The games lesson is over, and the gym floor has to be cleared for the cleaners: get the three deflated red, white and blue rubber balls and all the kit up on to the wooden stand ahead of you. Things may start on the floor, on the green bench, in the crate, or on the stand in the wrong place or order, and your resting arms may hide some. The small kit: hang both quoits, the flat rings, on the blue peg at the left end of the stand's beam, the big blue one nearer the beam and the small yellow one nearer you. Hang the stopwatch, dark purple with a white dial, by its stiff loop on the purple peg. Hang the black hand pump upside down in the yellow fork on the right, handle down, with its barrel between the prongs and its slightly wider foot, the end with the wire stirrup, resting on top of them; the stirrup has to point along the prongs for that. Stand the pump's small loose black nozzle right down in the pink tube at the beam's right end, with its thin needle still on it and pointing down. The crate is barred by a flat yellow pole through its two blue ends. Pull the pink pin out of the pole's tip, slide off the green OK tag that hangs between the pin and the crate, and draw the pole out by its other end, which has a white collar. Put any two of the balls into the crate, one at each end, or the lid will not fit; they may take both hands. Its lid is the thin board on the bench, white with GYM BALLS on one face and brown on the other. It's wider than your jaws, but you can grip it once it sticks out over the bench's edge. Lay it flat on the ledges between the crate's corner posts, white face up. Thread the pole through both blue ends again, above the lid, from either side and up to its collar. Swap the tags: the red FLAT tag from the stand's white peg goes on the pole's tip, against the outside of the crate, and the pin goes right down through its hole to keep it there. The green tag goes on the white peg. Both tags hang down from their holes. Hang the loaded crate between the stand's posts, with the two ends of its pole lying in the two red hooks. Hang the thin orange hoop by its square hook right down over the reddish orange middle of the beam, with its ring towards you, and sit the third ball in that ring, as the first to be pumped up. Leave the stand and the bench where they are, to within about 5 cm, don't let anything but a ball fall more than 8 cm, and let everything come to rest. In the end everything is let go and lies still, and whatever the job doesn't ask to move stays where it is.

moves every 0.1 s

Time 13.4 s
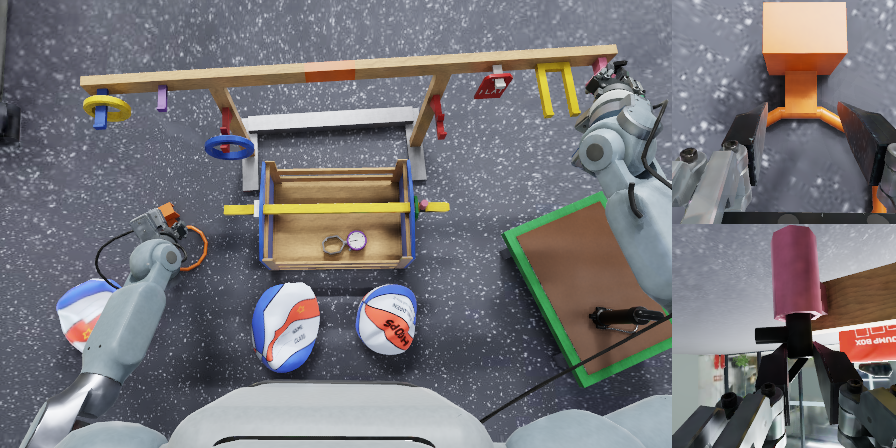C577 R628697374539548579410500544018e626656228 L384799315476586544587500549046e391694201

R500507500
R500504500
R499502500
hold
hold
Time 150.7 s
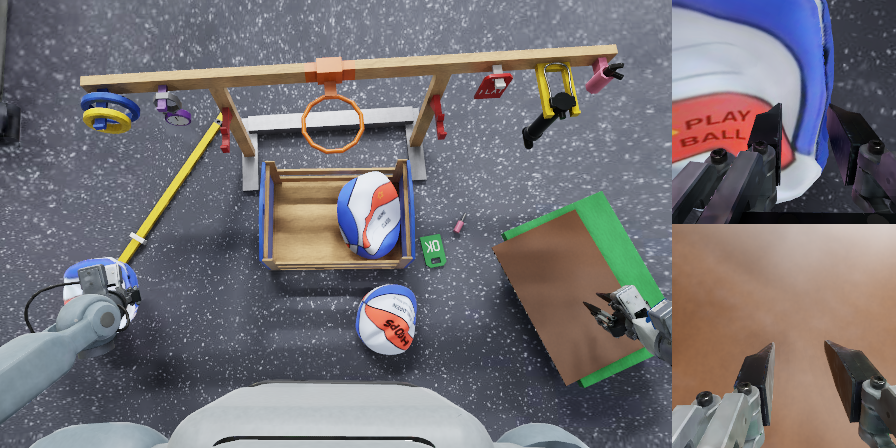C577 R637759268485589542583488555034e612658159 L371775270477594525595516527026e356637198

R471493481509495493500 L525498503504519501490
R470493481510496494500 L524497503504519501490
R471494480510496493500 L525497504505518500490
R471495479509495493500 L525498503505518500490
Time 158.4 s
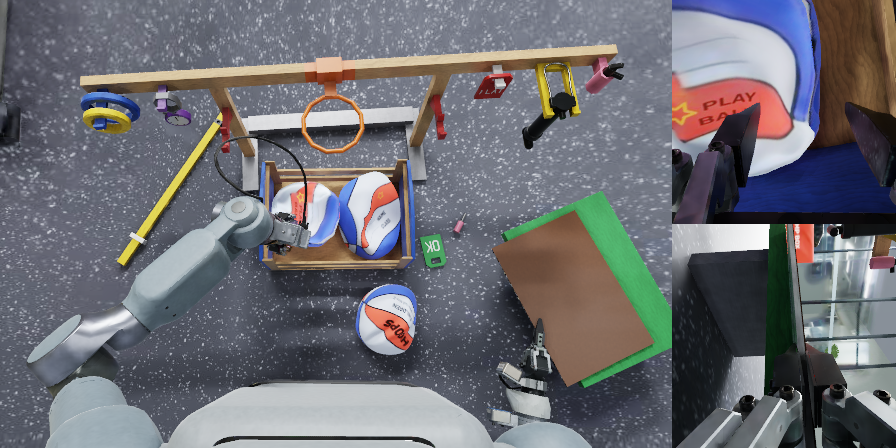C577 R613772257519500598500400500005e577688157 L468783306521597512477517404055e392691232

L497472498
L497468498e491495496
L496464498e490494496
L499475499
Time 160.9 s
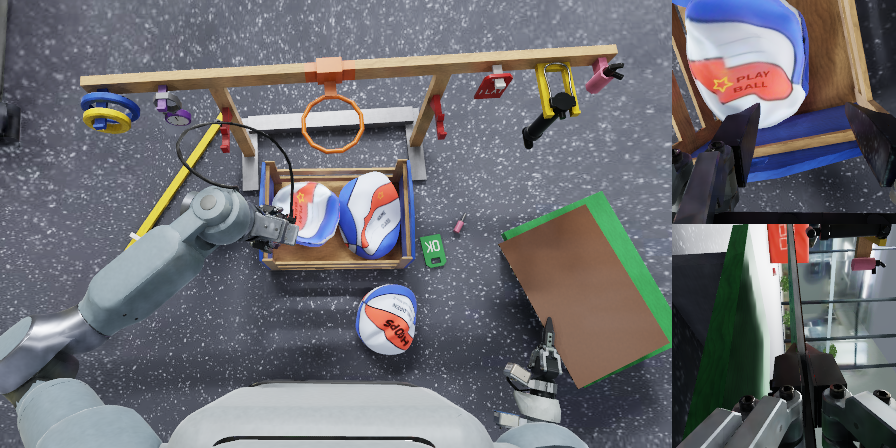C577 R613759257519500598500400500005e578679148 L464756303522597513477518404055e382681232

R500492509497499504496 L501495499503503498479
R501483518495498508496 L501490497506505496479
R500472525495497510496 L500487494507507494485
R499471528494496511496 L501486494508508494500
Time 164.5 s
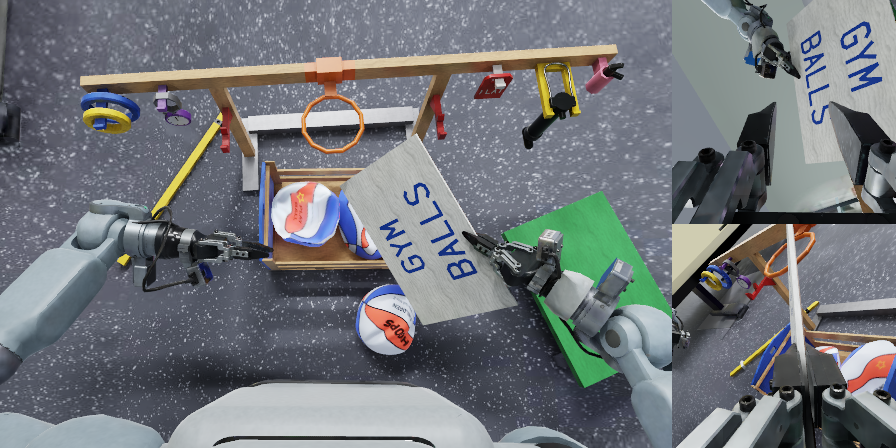C577 R551699292425530559564553555005e622640165 L466703281599498488507591541034e364661216

R478497504493495517496 L500501503
R477496505492494517496e514508532 L499502501
R477496504492493517496e514507536 L499502500
R478495505493492517496
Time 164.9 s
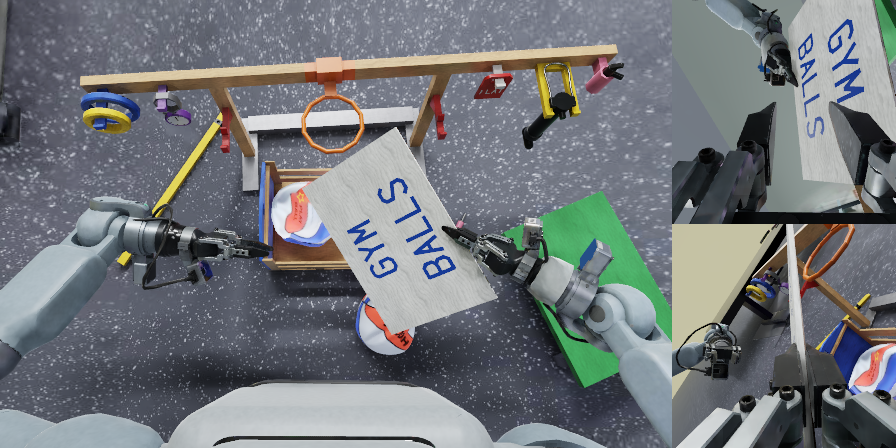C577 R541697293415516550544573552005e628643178 L466703282599498487507591542034e364660218

R479496505493492515496 Le497492506
R488498503496495509496 Le497491507
R489498502496496508496
R487496503496496510496
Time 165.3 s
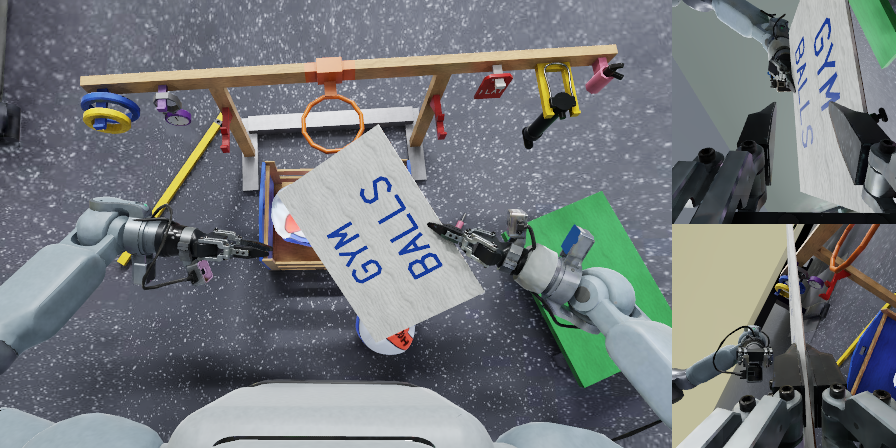C577 R534696295409504540525584548005e630646190 L466703282599499487507591542034e363658219

R487495504497496510496
R491496503497497507496
R493496503498498506496
R494496502498498506496 Le498492506
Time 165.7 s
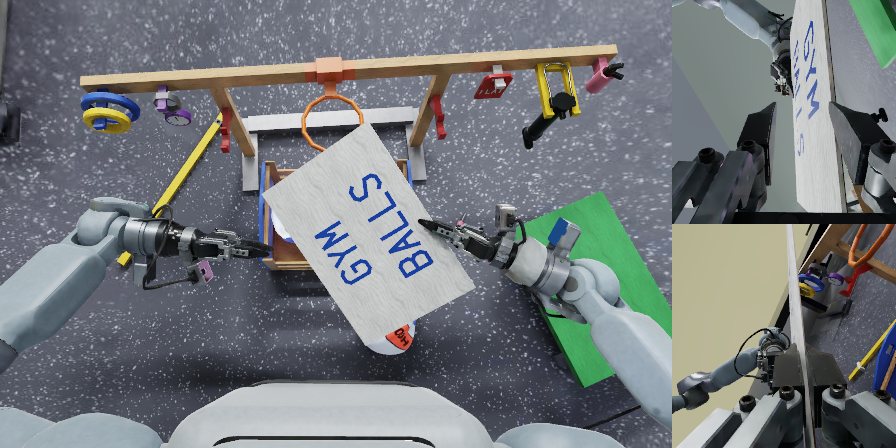C577 R530695296407498537515588545005e628654192 L466703282599498487507591542034e363658220

R493497501498497506496 Le498492507
R493497502498497506496
R493496502498498506496
R496497501499499504496e501501508
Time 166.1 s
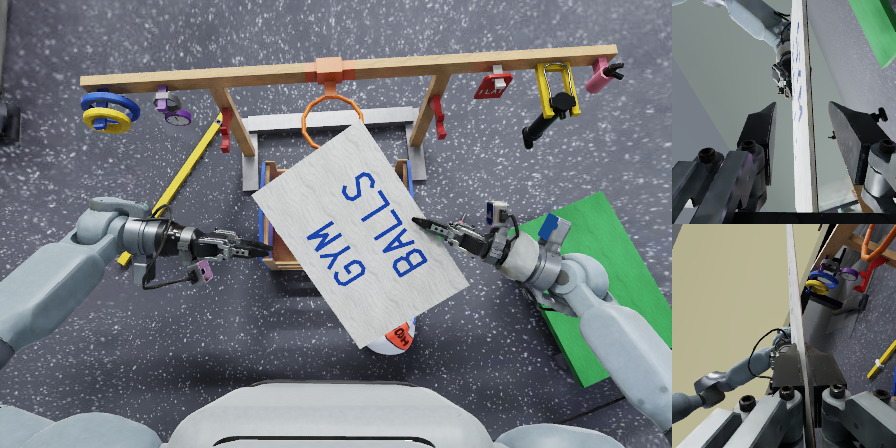C577 R527694296406492534508590543005e626659194 L466703282599499487507591542034e362656221

R499498500e503496507
hold
hold
hold
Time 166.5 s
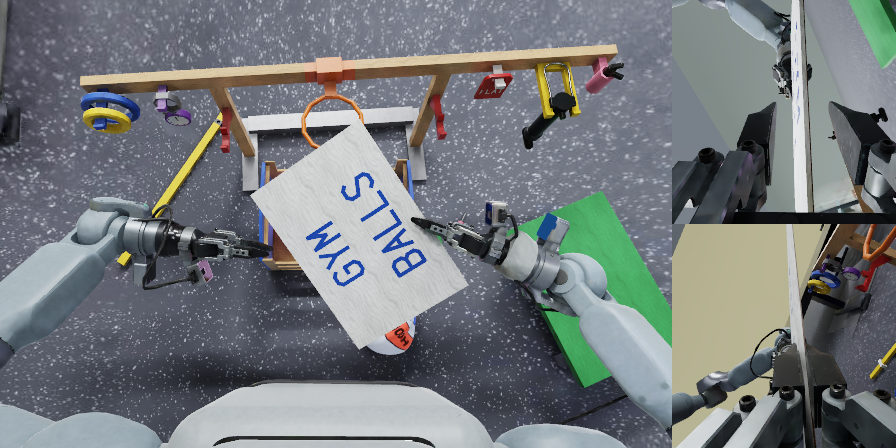C577 R527694296406492533508590542005e627658195 L466703282599498487507591542034e362656221

hold
hold
hold
hold
L510501498
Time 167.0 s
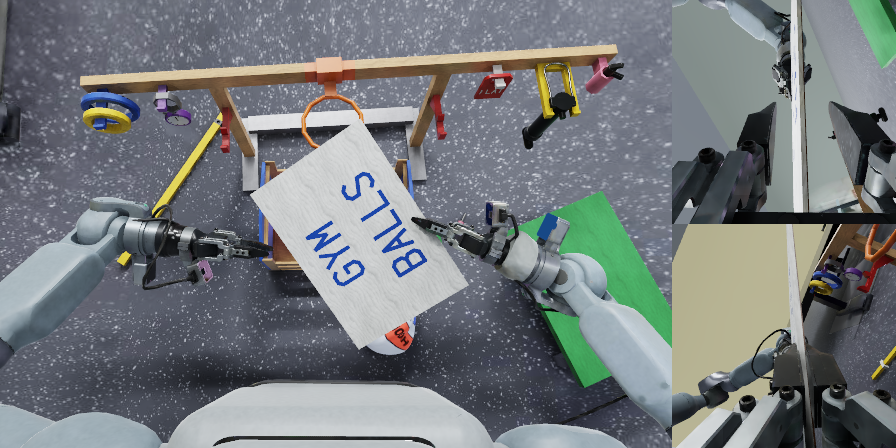C577 R527694296406491533507590543005e627658195 L467704282599499488506591542034e363656221

L520503495
L526500492
L524499492
L515499494
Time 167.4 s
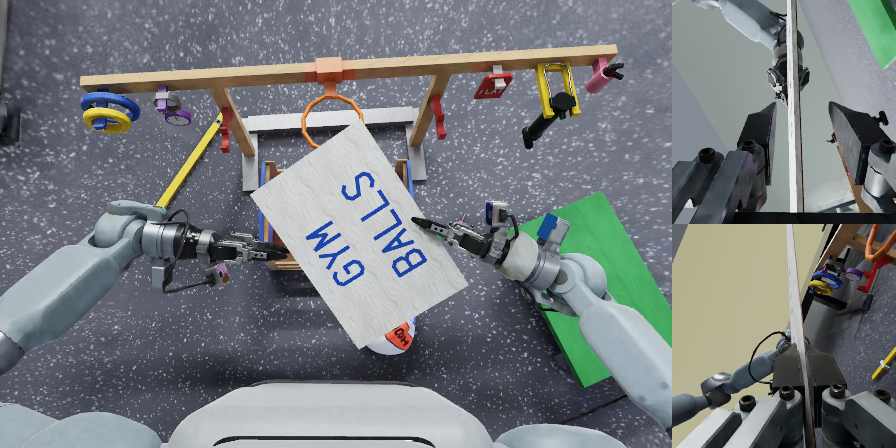C577 R527694296406491533507590543005e627658195 L475705281599499488506591542034e364658222

L513499495
L514499497
L514497496
L508498496e500498506
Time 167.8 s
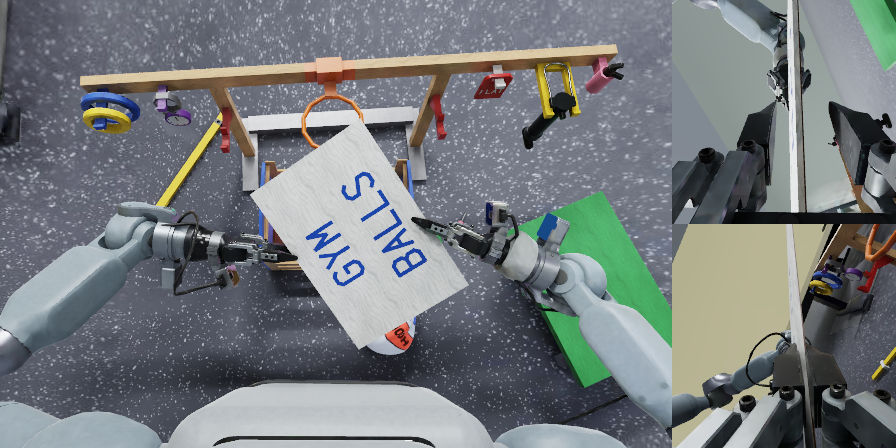C577 R527694296406491533507590543005e627658195 L479704280599499488506591542034e364660222

L507499496e500497506
L507500497
L509498497
L510498498
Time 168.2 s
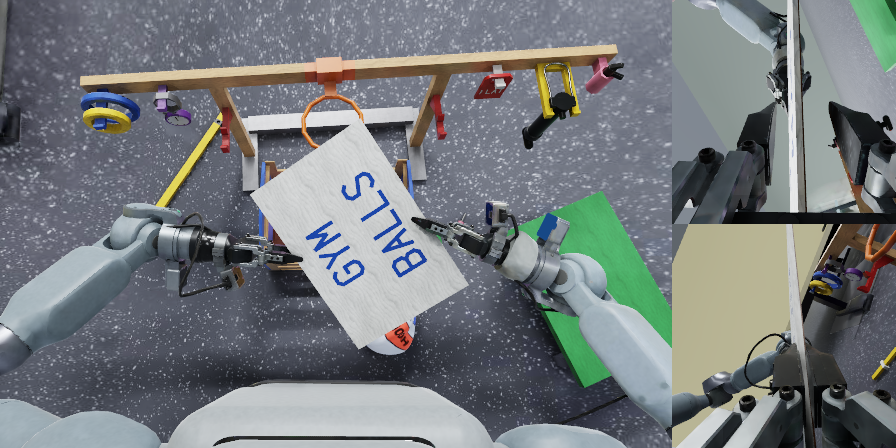C577 R527694296406491533507590543005e627658195 L482705280599499488506591542034e364659223

L509498497
L506498497
L504498498500500498466
L502499498500500499466
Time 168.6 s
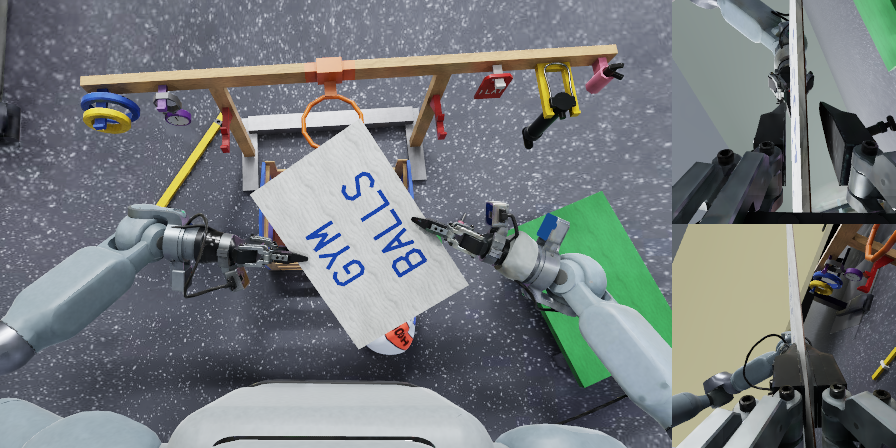C577 R527694296406491533507590543005e627658195 L483704279599498488507590542013e365660224

L501500498499501499478
hold
hold
hold
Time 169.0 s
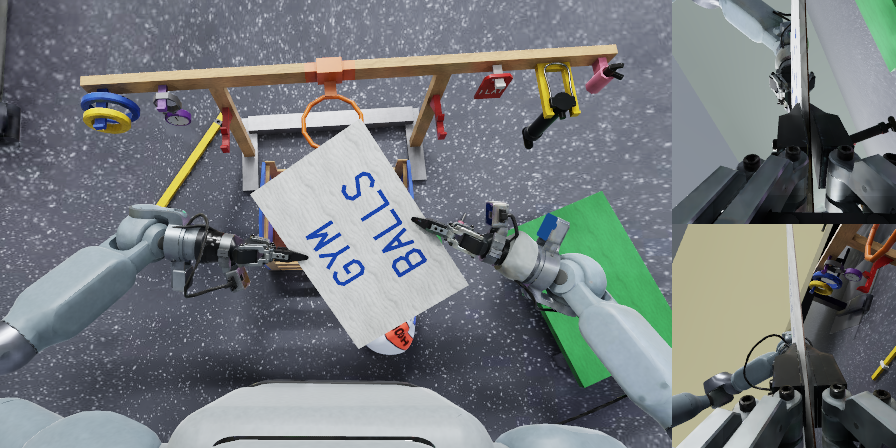C577 R527694296406491533507590543005e627658195 L484704279599498488507590542004e365661224

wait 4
R500500500500500500526
R500500500500500500526
R500501501500500499520
R500502501500500499506 L501498503
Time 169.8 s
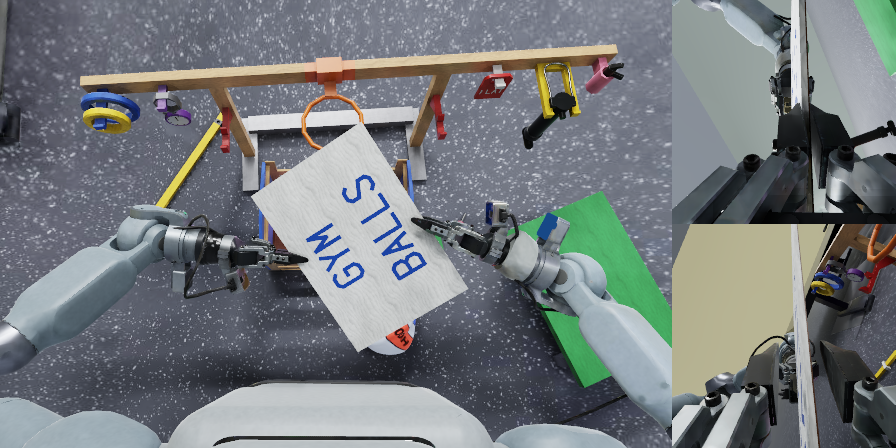C577 R527693296406491533506590543029e627658195 L484705278599498487508591541004e365661224

L501498503
R500502500 L500498502
L500499502
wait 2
R508501497
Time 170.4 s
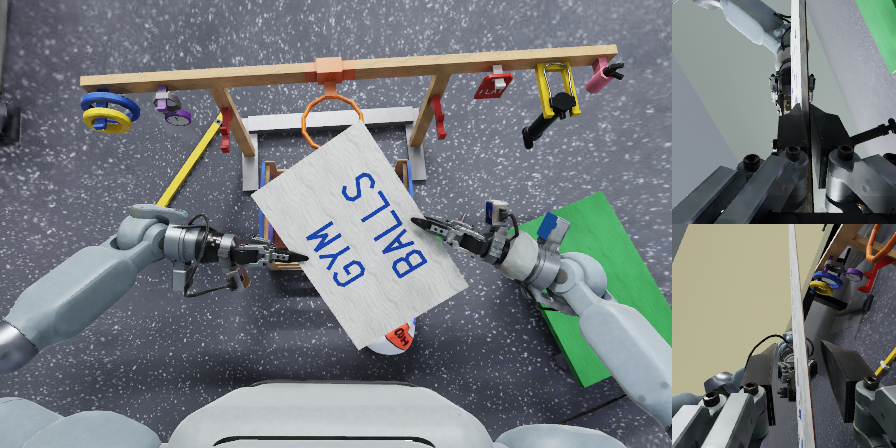C577 R527693296406491533507590543030e627659195 L484704279599497487508591541004e365661224

R516502494
R524503492
R527504491
R528505490
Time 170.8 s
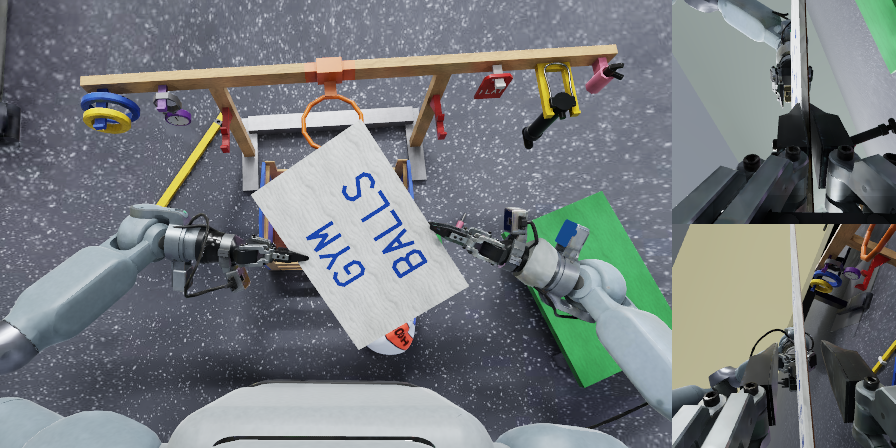C577 R536694292406491533506590543030e629652195 L484704279599497487508591541004e365661224

R528504490
R525504492 L498509495499493499496e495493492
R521504494 L497519491497487498496e493492482
R512502497 L496530479494485499496
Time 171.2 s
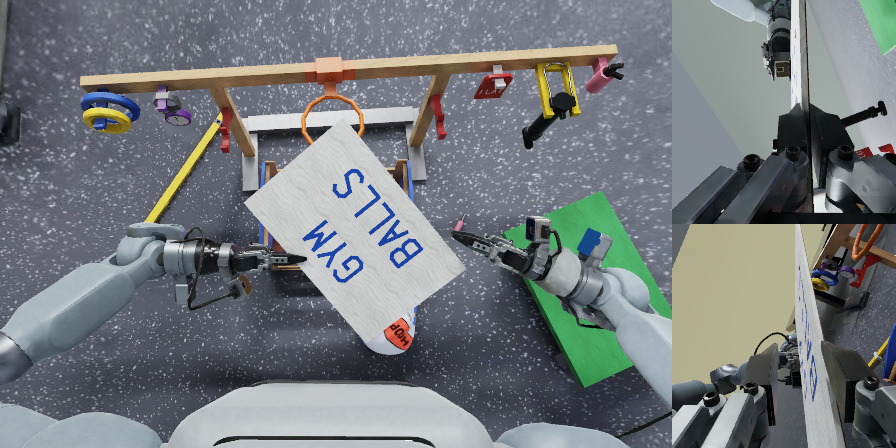C577 R545695289406491533507590543030e631646195 L483709279600495501504591541004e364659220

R504501499 L497531478494483497496
L497531477494483497496
L497532478493482497496
L500531484493482497496
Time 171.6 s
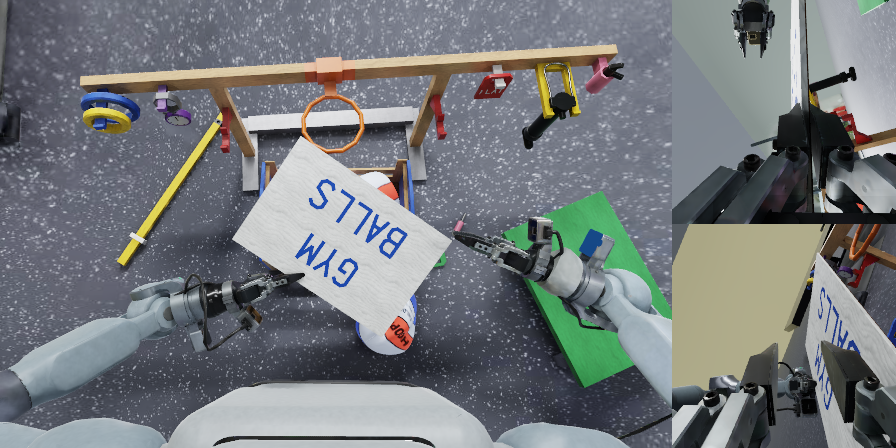C577 R546696289406491533507590543030e631645195 L481719274596492526498593536004e363660212

L504533489492483498496
L509532501491485499496
L512530508491486499496
L515524516492488500496
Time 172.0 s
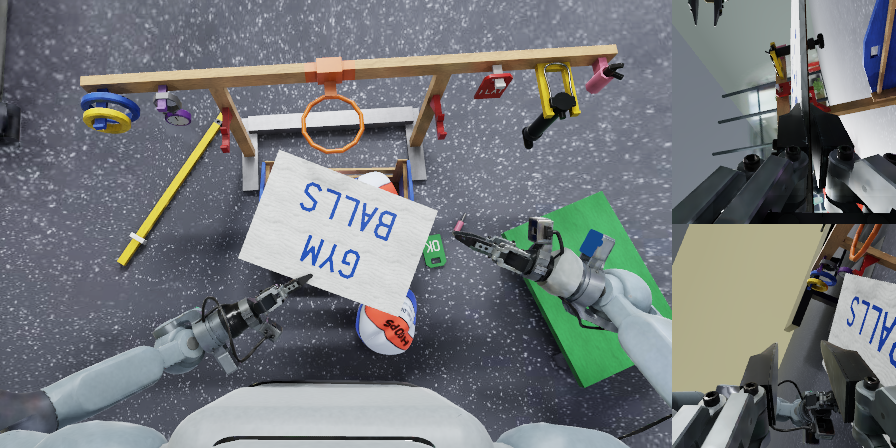C577 R546695289406491533507590543030e631645195 L485733276586495551493597522004e368670206

L516522519492490501496
L515518524492490500496
L512516521492491500496
L508511513495494500496
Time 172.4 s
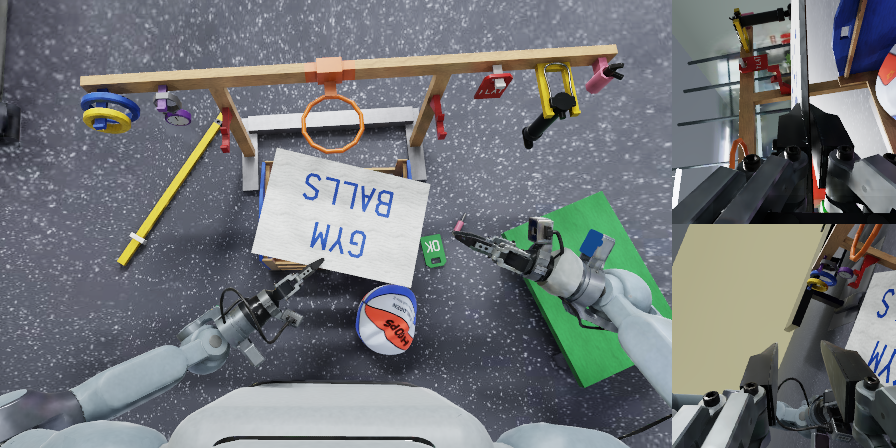C577 R546695289406491533507590543030e631645195 L489741286578502563490599510004e374678205

L504508511495493500496e509511491
L502509512494491500496e509510489
L503506510495492499496
L504503508496494499496
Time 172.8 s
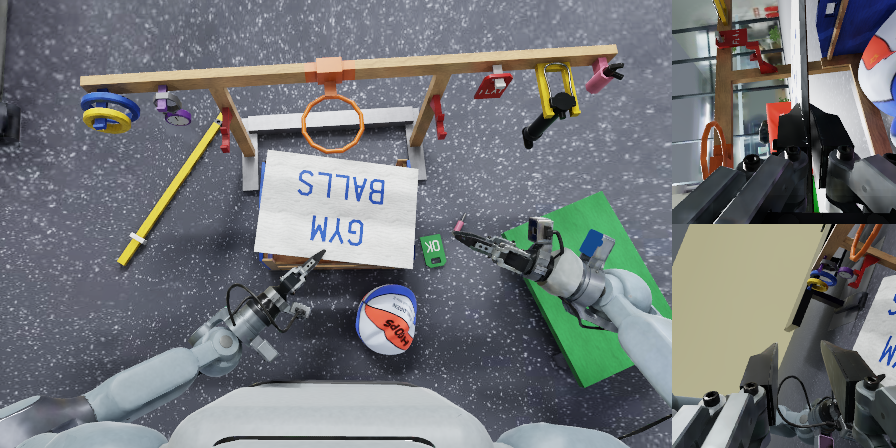C577 R546695289406491533507590543030e631645195 L490745291571507570489599501004e377681202

L503501504498497500496
L502500502499498500496
L501501503498497500496
L501501504497496499496
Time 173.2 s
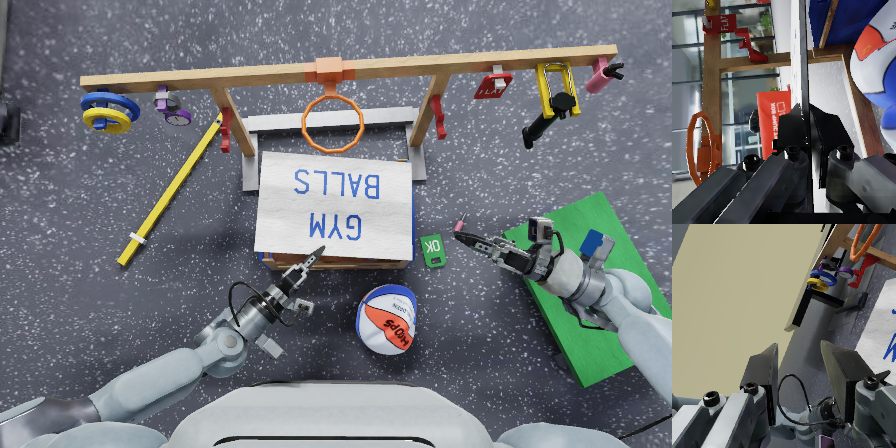C577 R546695289406491533507590543030e631645195 L489747293566510574489599497004e378682201

L502501504497496499496
L502501504498496499496
L502499503499497500496
L502499500
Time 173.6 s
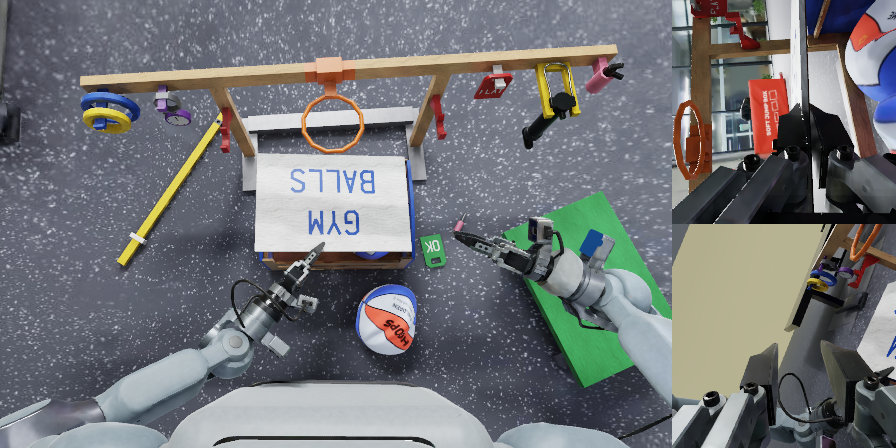C577 R546695289406491533507590543030e631645195 L489748296562512578490599492004e380684201

L502498498
L503498498
L503497498
L502497498
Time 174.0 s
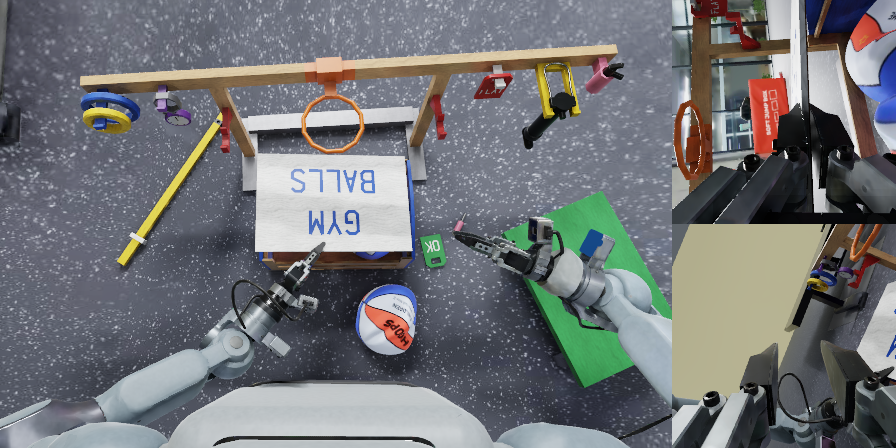C577 R546695289406491533507590543030e631645195 L489748295562512578490599492004e380684200

L501498499
L501500499
hold
L500508499
L501517499
